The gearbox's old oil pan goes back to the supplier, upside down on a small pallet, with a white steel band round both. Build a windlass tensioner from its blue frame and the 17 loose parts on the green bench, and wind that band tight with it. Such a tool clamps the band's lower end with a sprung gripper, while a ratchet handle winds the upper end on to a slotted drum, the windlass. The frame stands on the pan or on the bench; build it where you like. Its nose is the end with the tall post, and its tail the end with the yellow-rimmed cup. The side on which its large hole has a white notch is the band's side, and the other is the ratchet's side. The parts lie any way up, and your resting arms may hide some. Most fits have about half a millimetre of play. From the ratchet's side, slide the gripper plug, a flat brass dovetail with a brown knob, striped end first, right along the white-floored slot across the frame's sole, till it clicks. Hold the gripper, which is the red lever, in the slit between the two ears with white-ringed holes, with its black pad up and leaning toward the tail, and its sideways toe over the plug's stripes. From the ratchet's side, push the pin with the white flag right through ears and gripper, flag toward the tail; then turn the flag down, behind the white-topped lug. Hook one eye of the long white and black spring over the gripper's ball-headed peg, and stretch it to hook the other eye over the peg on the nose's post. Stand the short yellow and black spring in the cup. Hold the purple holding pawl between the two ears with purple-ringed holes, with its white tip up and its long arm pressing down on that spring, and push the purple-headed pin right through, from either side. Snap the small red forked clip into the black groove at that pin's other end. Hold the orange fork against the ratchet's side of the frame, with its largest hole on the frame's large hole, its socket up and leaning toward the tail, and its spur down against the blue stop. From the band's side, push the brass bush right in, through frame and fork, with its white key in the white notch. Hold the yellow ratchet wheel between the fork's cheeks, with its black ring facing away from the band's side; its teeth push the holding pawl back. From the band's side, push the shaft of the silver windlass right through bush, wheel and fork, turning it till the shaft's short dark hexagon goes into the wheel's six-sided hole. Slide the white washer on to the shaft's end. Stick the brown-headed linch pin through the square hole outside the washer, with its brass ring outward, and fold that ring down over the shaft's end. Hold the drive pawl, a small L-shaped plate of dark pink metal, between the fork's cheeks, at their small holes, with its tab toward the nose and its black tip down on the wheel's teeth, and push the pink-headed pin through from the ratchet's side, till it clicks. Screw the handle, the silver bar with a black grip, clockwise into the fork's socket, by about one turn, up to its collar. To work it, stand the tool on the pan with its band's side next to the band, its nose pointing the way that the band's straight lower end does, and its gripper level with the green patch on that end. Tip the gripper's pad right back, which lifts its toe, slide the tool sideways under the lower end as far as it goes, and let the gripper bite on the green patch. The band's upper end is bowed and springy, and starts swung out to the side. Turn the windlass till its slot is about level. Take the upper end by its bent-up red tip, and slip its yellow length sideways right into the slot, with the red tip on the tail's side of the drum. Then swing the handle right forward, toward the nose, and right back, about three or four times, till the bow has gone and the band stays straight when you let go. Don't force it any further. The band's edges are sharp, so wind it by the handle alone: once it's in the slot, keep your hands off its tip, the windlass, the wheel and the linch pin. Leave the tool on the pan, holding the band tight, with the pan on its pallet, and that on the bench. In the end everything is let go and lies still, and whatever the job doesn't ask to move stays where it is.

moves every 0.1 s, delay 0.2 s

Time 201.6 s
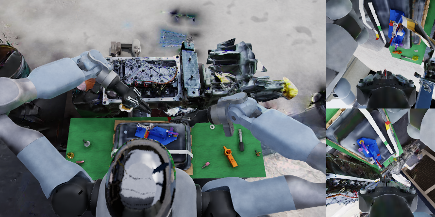C567 R507741339418557508458451424003e621656272 L489736345577540450532544584014e380663322

R480494502508494505498 L502500498
R488496501505496504498 L502500499
R490501501502498502498 L502500499
R490504501 L502500499
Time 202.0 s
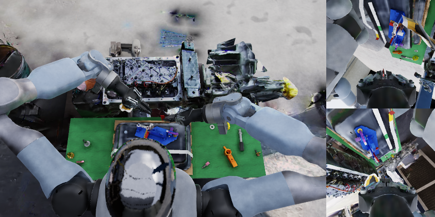C567 R500739340414551508467457416003e620656277 L490737344577540450532544584014e380663322

R491504500 L502500499
R492503499 L502500499e498505500
R493503499 L501500498e498505500
R493502499
